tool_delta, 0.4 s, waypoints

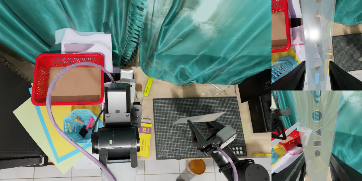R 206 555 65, -54 2 84, 84 -1 54, 39. L -6 589 108, 7 89 46, 100 -4 -6, 39. Camera 768, 5 96 26, 100 -5 0

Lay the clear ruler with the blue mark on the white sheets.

R500500500500500500489 L441490605506458492490
